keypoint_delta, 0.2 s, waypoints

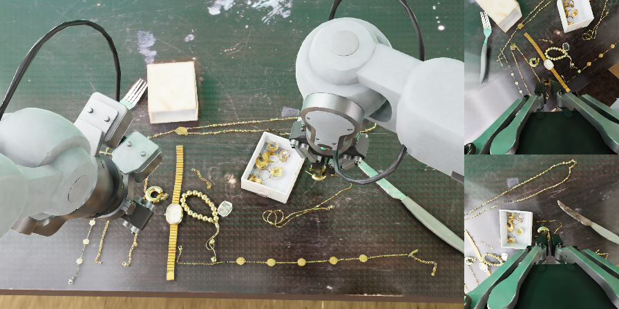R 122 844 506, 6 98 17, 95 0 -31, 8. L -112 830 430, 19 94 28, 83 0 -55, 9. Camera 885, 0 85 53, 100 0 0

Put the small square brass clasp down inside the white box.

R502528498506500498494500502 L500501500495499504506500497
